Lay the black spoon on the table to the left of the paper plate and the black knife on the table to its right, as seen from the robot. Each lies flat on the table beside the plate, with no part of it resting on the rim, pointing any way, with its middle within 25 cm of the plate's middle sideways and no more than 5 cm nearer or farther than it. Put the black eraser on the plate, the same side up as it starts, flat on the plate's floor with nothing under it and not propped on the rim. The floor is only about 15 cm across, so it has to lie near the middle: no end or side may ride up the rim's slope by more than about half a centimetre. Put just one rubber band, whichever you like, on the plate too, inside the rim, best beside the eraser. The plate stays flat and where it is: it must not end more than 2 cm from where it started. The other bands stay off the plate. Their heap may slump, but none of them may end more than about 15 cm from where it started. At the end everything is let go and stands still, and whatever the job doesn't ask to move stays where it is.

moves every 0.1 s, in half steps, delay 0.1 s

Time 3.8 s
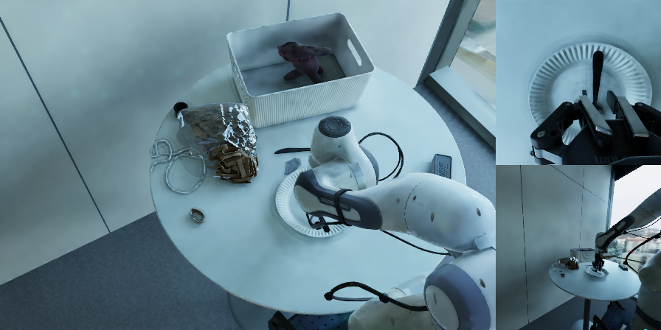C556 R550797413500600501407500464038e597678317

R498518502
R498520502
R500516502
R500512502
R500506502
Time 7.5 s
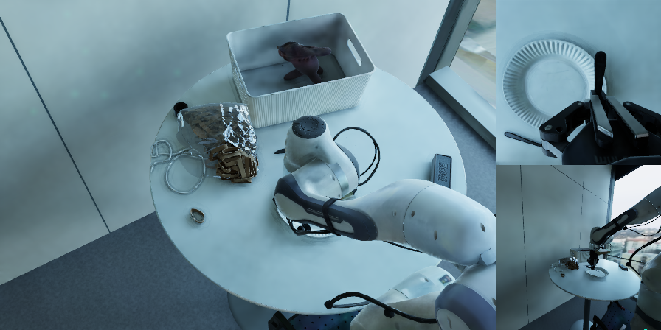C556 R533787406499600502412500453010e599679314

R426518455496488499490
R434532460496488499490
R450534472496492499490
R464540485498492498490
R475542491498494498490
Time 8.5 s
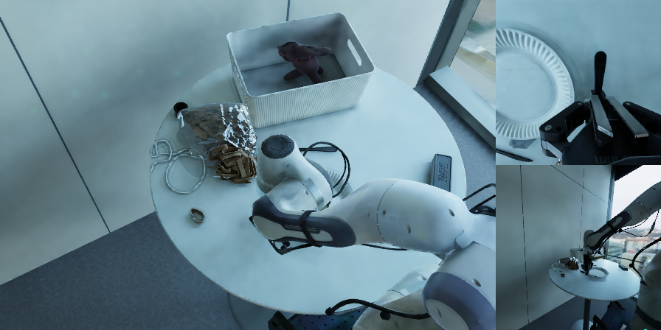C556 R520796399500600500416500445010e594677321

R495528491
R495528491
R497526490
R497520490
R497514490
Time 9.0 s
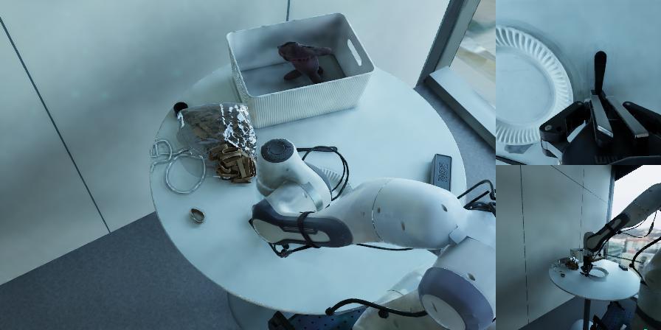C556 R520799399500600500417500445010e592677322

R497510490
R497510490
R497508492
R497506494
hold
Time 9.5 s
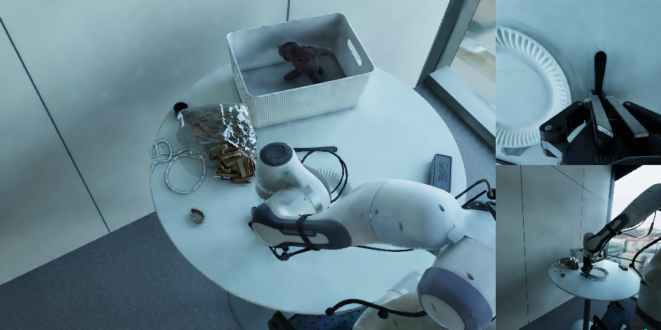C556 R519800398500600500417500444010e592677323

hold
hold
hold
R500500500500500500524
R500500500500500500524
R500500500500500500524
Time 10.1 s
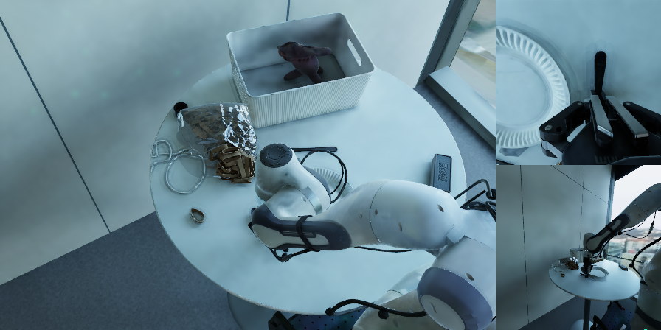C556 R519800397500600500417500444011e592677323

R500500500500500500522
R500500500500500500512
hold
hold
hold
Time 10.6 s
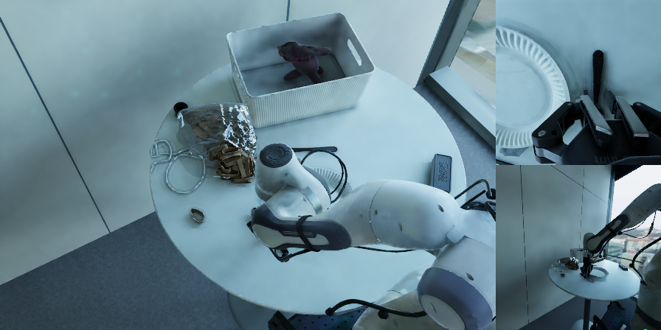C556 R519800397500600501417500444034e592677322

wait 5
R500474500
R498448500
R486424504500502500514
R474406503498502498514
R452416506498504498511
R435432508498506498500
R419458513498508496500
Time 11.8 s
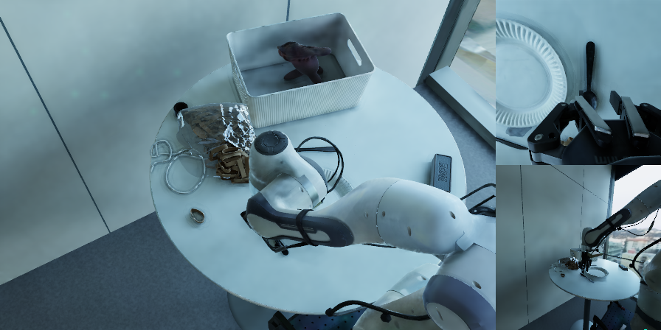C556 R514789399499600502418500443048e593677321

R411480516496510497500
R406494520493510495500
R402500523493510495500
R401502527493510495500
R401500527495510495500
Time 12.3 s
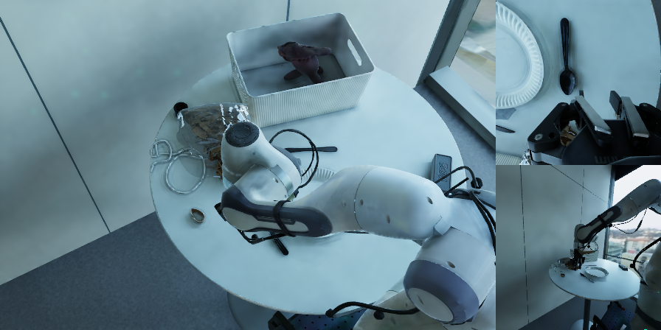C556 R498786402498600502416499446048e585676328

R401500529495510495500
R403498531497510492500
R407504532497510492500
R414508533499508490500
R437508530499508490500
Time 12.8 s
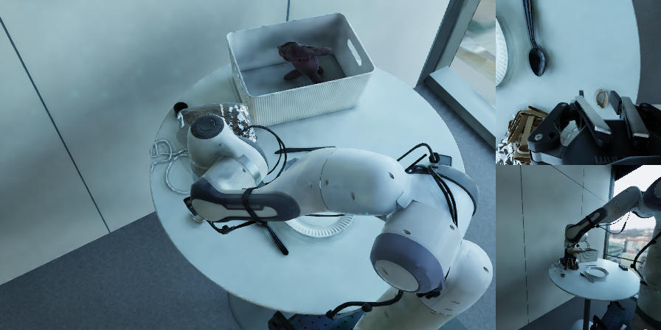C556 R480786405496600500414497449048e574678340

R455520526501508490500
R469526524501506492500
R476528519501506492500
R480526519503506494500
R484516518503506494500
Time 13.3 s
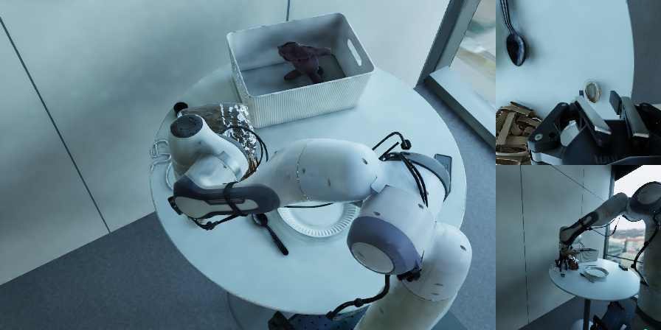C556 R471791407498600498413498451048e566680348

R490514517503504496500
R494514517503504496500
R498516516505504495500
R500516516505504495500
R500518514505504495500
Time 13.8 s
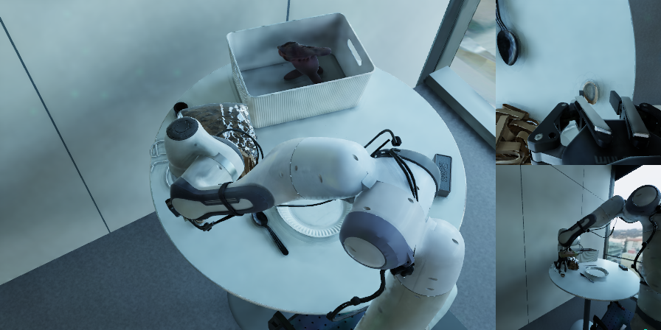C556 R470794407499600498413498451048e564682350

R500516514506504497500
R502510514506504497500
R504506512506504497500
R506502511505504495500
R506500511505502495500
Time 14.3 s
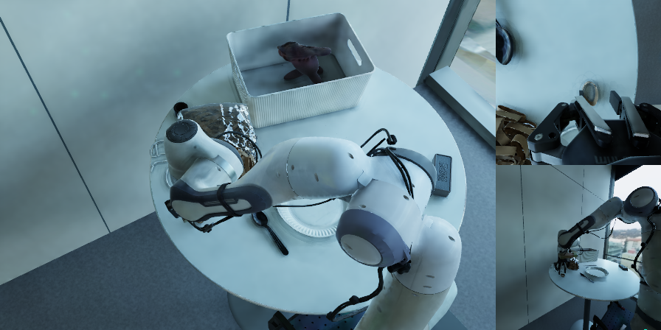C556 R469797407499600498413498452048e563682351

R506500511505502495500
R506500511505502495500
R505500509
R503500506
hold
hold
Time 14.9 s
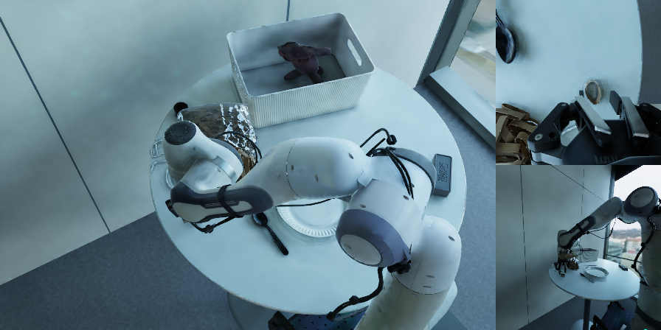C556 R470797409500600500412500452048e563682351

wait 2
R500504502498488500500
R501510504498476500500
R501516504498464500500
R499520506500458500500
R499520506500464500500
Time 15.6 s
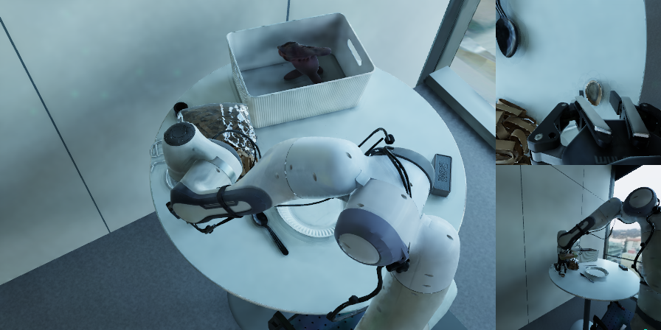C556 R470798409501600500417501444048e562683352

R497520506500470502500
R495516505501480504500
R495512505501486504500
R497510504501490504500
R498508502500492502500
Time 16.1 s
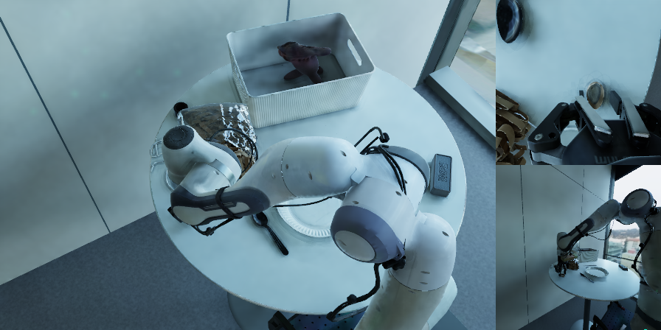C556 R469801409502600500424501435048e561684353

R498508502500494502500
R498508502501494504500
R498506502501494504500
R498504502501494504500
R500502502501494504500
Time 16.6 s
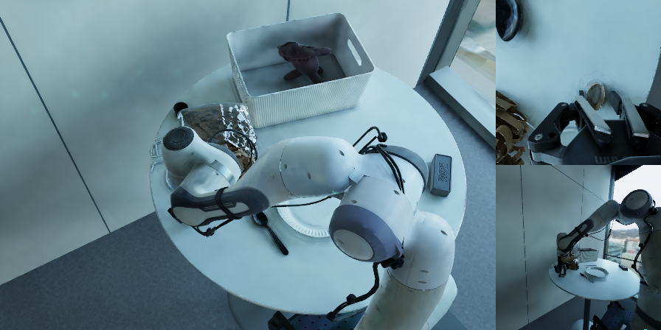C556 R469802409502600500425502434048e560684354

R500502502501494504500
R500502502501494504500
hold
R504504499498498502460
R506502499498500500460
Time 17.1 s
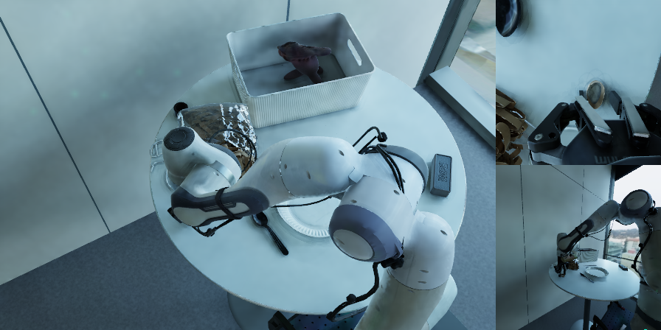C556 R469802410501600501426501432046e560684354

R504500498498500500460
R499498496498500500465
R501500494498500500475
R501500494498502500481
R501500494498502500481
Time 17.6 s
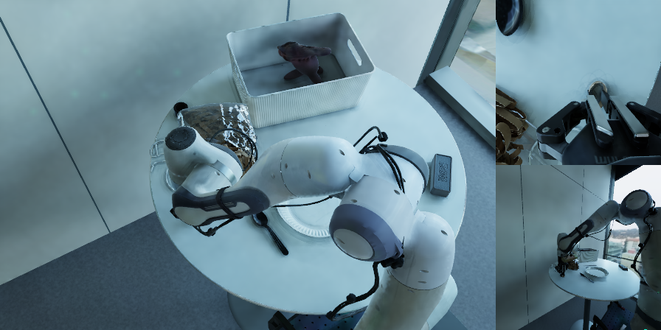C556 R469803410500600501427501432019e561684354

R501500494498502500481
R501500496
R501500496
R501500496
R501500496
R501500496
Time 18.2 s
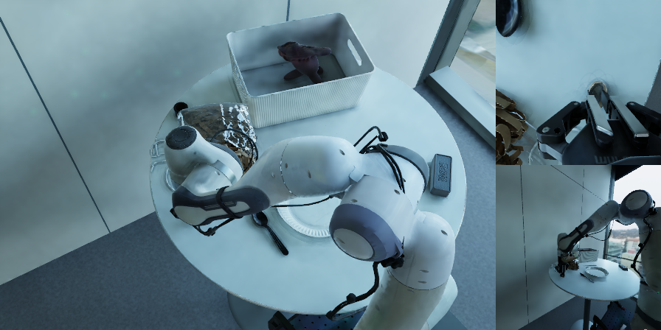C556 R469803409500600500426500433019e561684354

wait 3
R502478500
R502456500
R510428501
R517406504
R538408509
R558418511502496500490
R578446512
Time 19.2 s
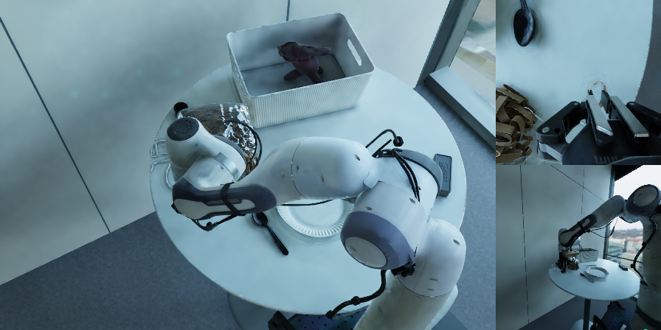C556 R472792408500600500426500433019e565681349

R592468510
R600484509
R604488509
R602488509
R598486509
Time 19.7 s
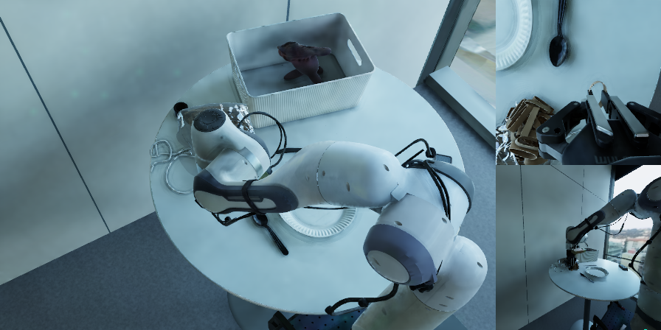C556 R489789410502600499427500432019e574678341

R596484510
R594484510505498505490
R594484510505496505490
R592484512505496505490
R592484512505498505490
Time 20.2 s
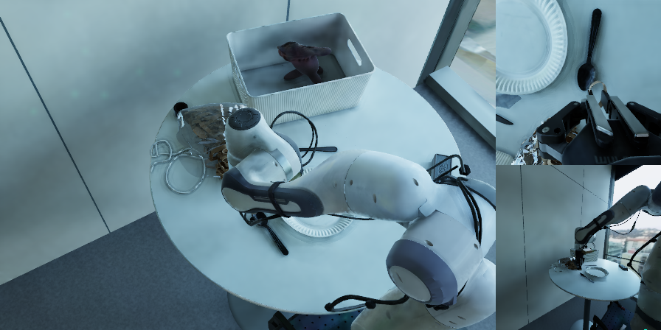C556 R507789410503600498427500431019e583676332

R591484514505498505490
R591486514505498505490
R591486514507498505490
R593486514507498505490
R593486514507496505490
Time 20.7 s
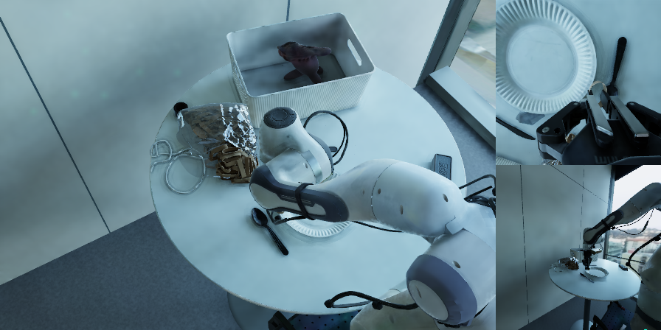C556 R525789410502600497427499431019e590677324

R589500517506496503490
R581510518508496503490
R561512518508496501490
R541520519508496499490
R525522521508496499490
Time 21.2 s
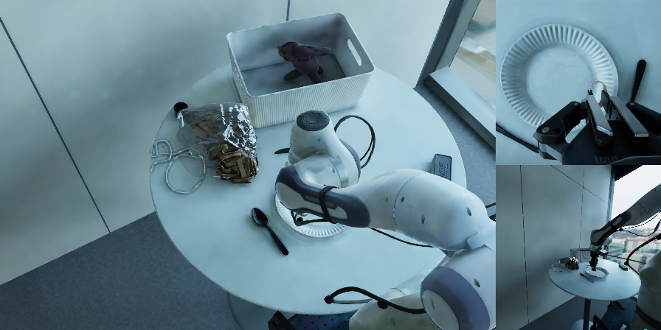C556 R539792410500600496428497431019e595678318

R517524524508496499490
R513522524508496499490
R512516527508498499490
R510514529508498499490
R508512529508498499490
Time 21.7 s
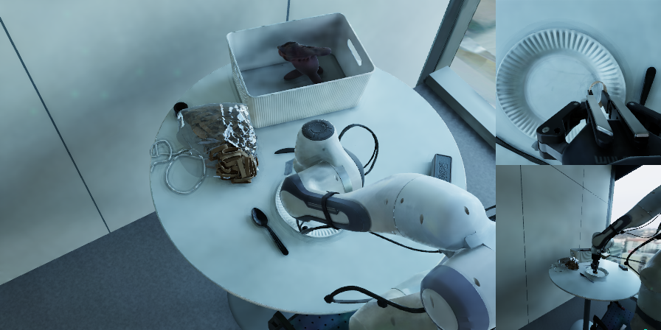C556 R541797409499600497428498431019e595678318

R506512529506496497490
R506514529506496497490
R504512532506496497490
R504506532506498499490
R504500530506498499490
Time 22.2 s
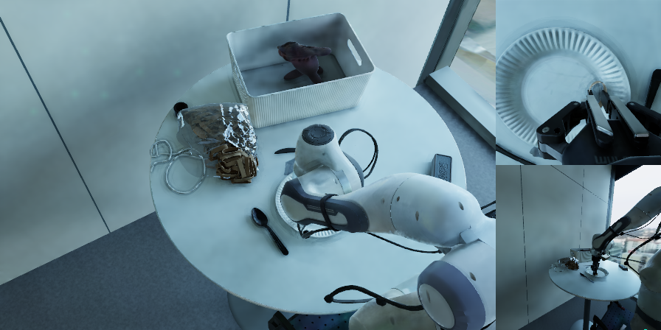C556 R541801409500600498428498431019e594677320

R504496530506498499490
R504494530506498499490
R504494530506498499490
R503494526
R500494518
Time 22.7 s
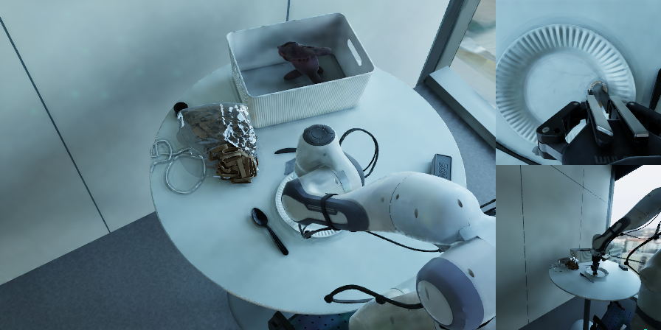C556 R542801411499600499428499431019e594677321

R498496512
R495498507
R496500502
hold
hold
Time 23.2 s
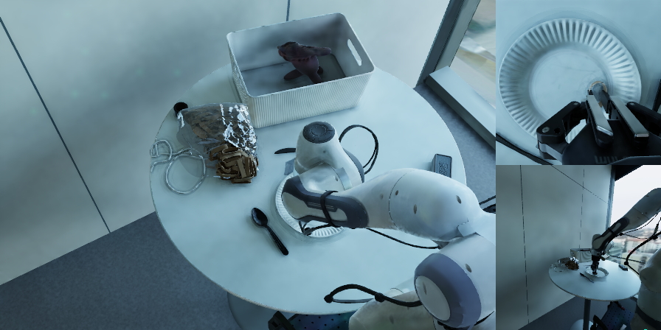C556 R542801413500600500428500430019e593677322

R498498496
R498498496
R499498496
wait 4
R502498498500500500522
R502498498500500500522
R500498498500500500522
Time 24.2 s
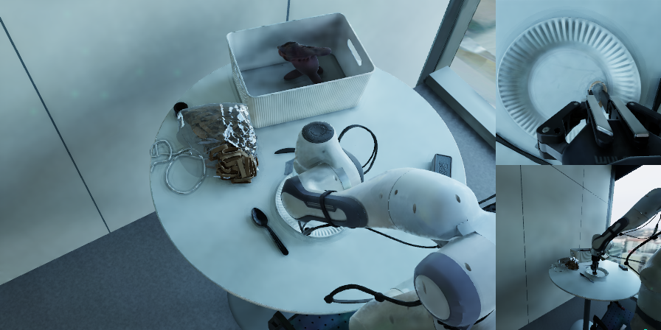C556 R542801413500600500429500430023e593677322

R500498498500500500513
hold
hold
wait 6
R502476498
R502452498
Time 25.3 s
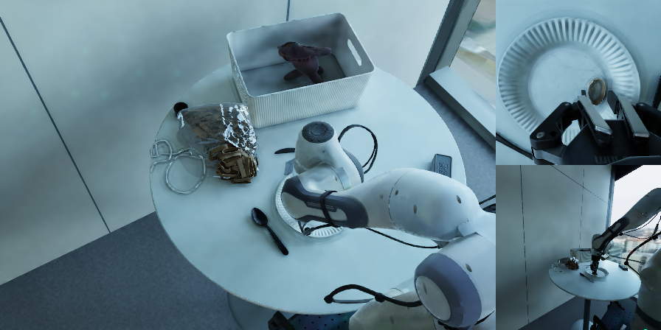C556 R542800413500600500429500430041e594677322

R502428512500488500495
R500414528502478500495
R503426554502468500500
R505442572500466500500
R507470588498464500500
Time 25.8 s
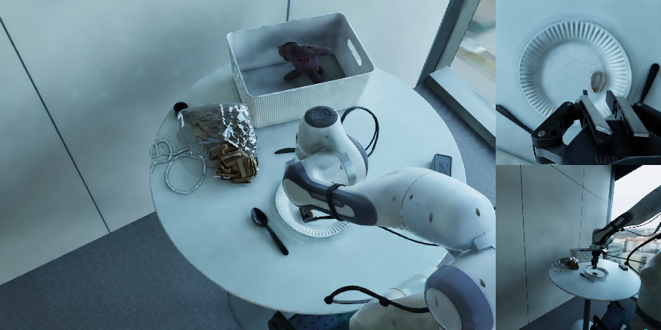C556 R543788416500600501436501423035e596678318

R505490598498462498500
R504506606496462497500
R500514611495462495500
R499514613498462496500
R499514615498460496500
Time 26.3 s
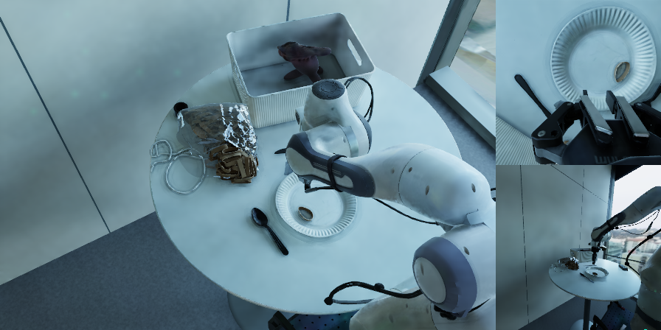C556 R545784431499600501455501411035e593677328

R497514617498460496500
R497514617498462498500
R495516616498462498500
R493516614498462498500
R490528610496462501500
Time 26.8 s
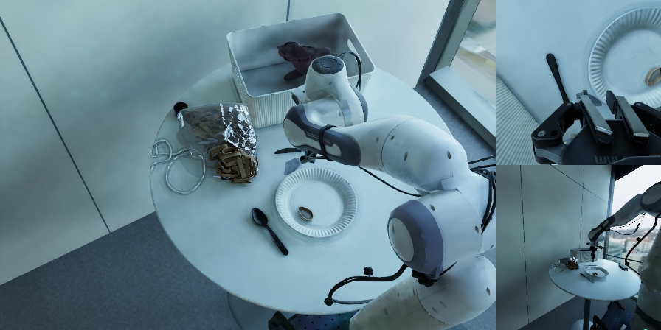C556 R548784449501600502477502403035e586677342

R489536602494464501500
R488538578494474501500
R488548560494478503500
R488552544496480502500
R489554536497482504500
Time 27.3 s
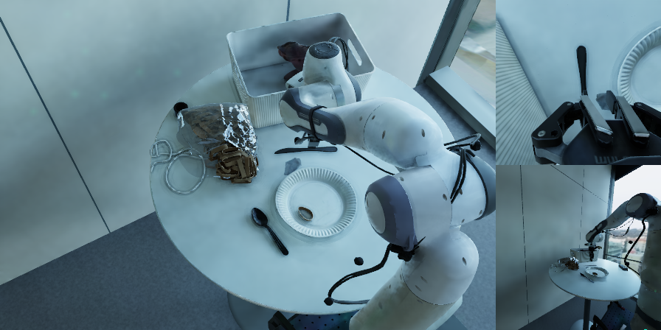C556 R549788462502600501496501400035e580680353

R488550534499484504500
R488542532501488506500
R487538528503492506500
R487536524503496506500
R487536522501496506500
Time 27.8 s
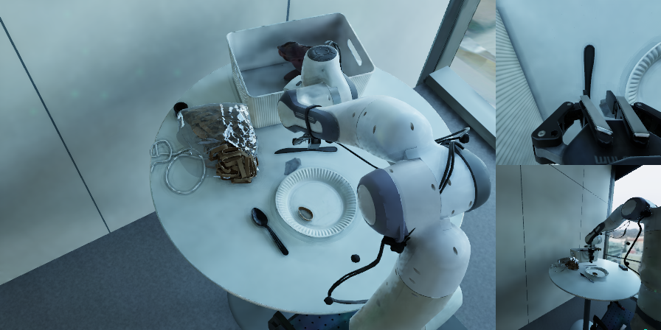C556 R549793464502600499504499400035e578681358

R486538520501496506500
R486540520501498506500
R488536520
R488530518
R488526518503498506500
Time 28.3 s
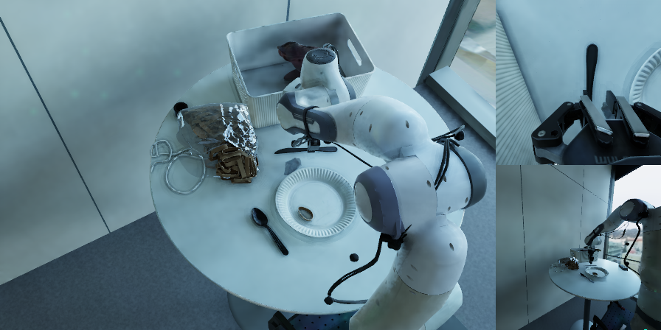C556 R549796464502600499506499400035e577682359

R488522516503498506500
R488520516503500506500
R488520514503500506500
R489520511
R493514507
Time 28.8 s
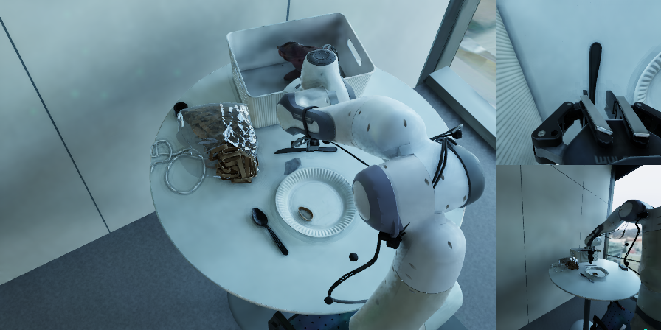C556 R548797466501600500506500400035e576682360

R494508503
R496500501
R496496501
R498494500
R500494500
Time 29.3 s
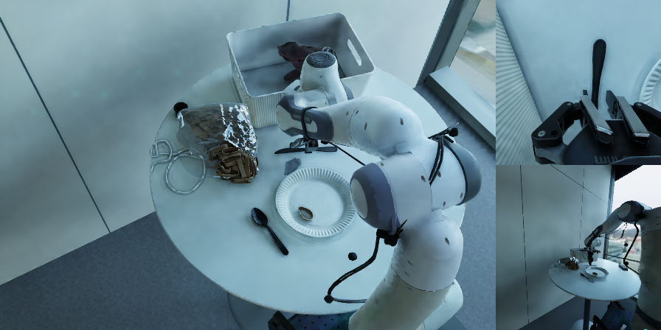C556 R547800466500600500506500400035e576683362

R500496500
R500496500
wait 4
R501504496
R501510496498498500500
R501512496
R501516496
R501518496
R501520496
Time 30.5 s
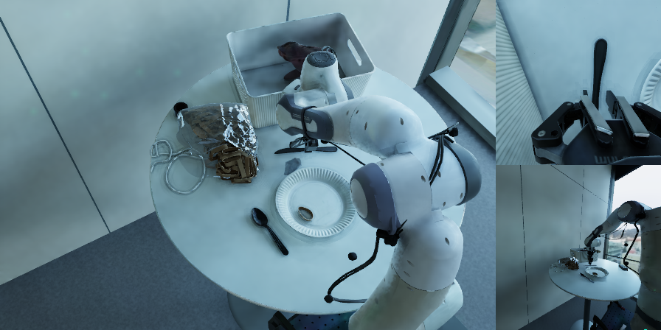C556 R547799467500600500507500400035e576683362

R502522498
R502522498
R502522498
R500520500
R500520500
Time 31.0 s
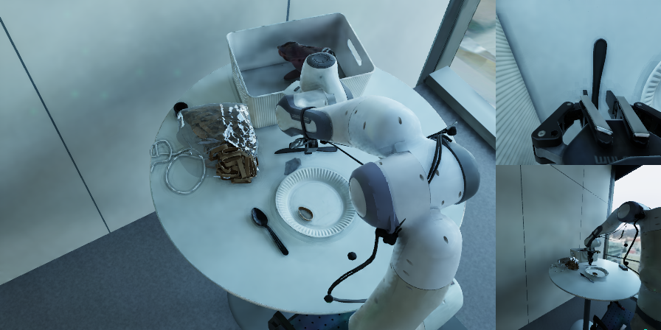C556 R547801466500600499507499400035e575683362

R500518500
R500516500
R502514500
R502512500
R502512500
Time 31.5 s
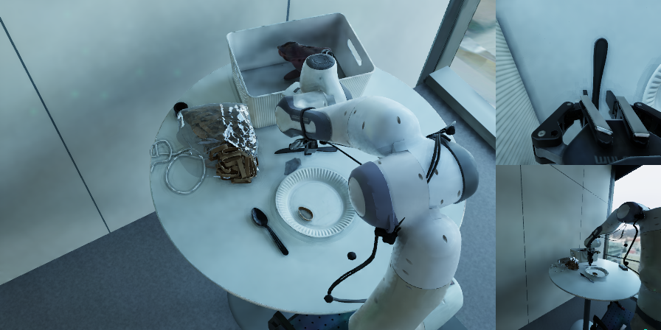C556 R547802466500600500507500400035e575684363

R500508500
R500504500500500500464
R498500500500500500464
R500500500500500500467
R500496498500500500477
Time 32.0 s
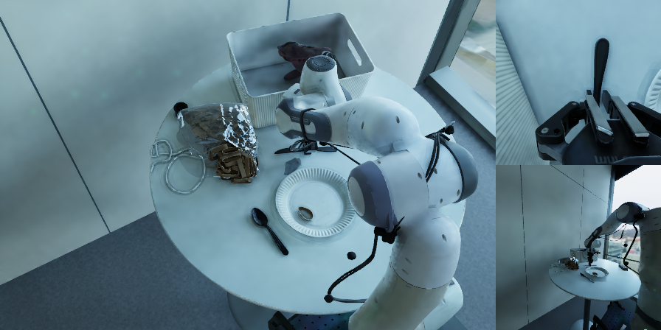C556 R547803466500600500507500400018e575684363

R500496498500500500487
R500496498500500500487
R500496498500500500487
R500496498
R500496498
R500496498
R500496498
R502496498
R502496498
R502496498
R502496498
R502496498
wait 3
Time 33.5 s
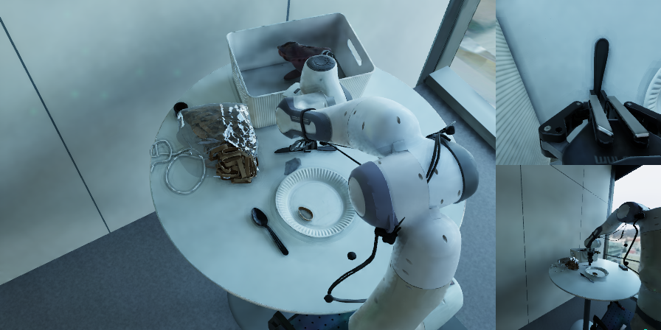C556 R547802466499600500507500400013e576683362

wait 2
R502480498
R500458498
R509434493500516498490
R517418490500530498490
R536424479500544498490
R557438470499550496490
R573462460499552494490
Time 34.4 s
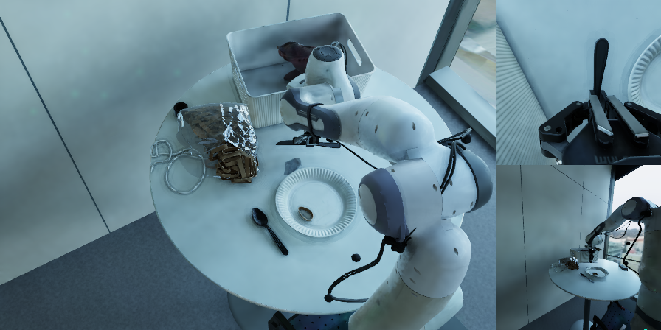C556 R549791464498600500494500400013e579681356

R582484449499554494490
R583496443499554494490
R581500441499554496490
R581500443499554496490
R580498445501554496490
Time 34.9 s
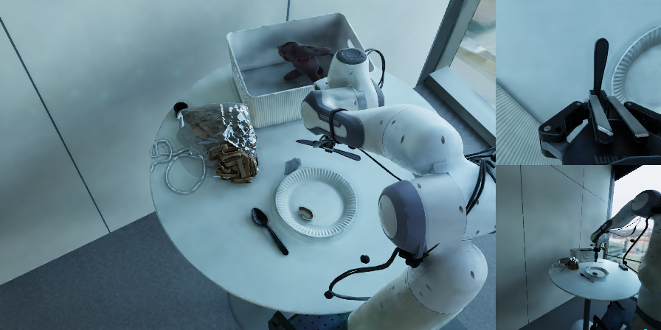C556 R562788456499600499463499407013e586678347

R580498445501554496490
R580498445503554496490
R576512450504552498490
R569520455504550498490
R550522469504538498490
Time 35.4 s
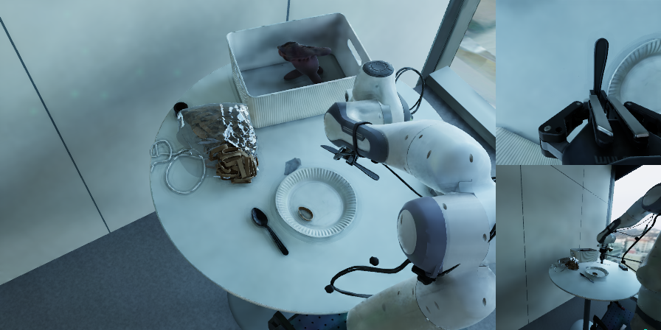C556 R577789445499600498435498424013e591677337

R534530483503534496490
R522534495505530495490
R514536502505526495490
R515534504503524496490
R515528508503518496490
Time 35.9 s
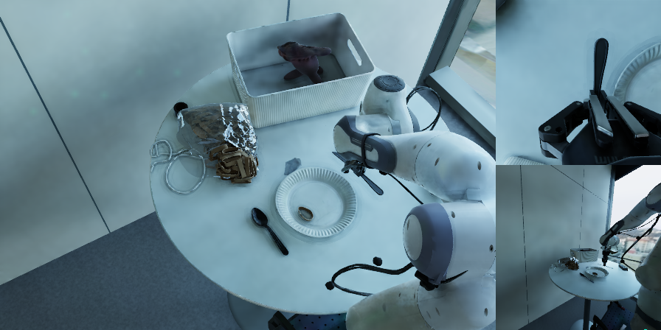C556 R581794440498600499422498437013e593676334

R514524512503514496490
R512524517503510496490
R510526517503508496490
R510528517501506496490
R510526517501506496490
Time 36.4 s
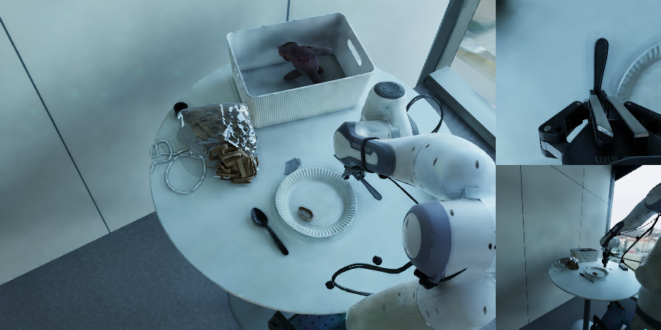C556 R581798440498600499419498441013e593677335

R510520517501506496490
R510514517501506496490
R510510517501506496490
R510506517503506496490
R510506517503506496490
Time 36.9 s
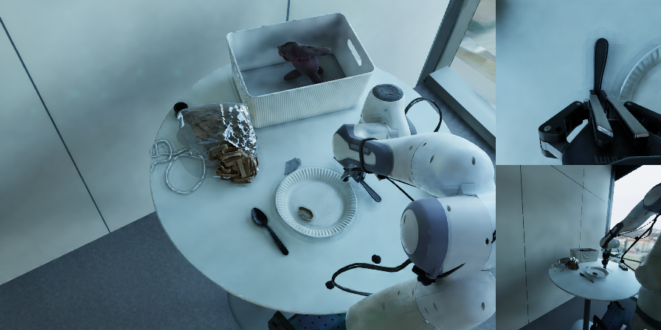C556 R582800440499600499419498442013e592677336

R508506515
R506504511
R503502508
R499498506
R497496504
